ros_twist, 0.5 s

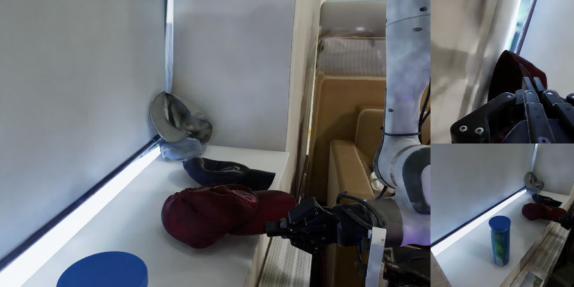R 418 -86 63, 96 26 -13, 5 28 96, 5. Camera 313 509 420, 33 -89 -30, -94 -35 0

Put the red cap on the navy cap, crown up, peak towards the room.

twist: {linear: {x: 0.000, y: -0.016, z: 0.087}, angular: {x: 0.06, y: -0.23, z: -0.07}}
gripper: {position: 0.000}
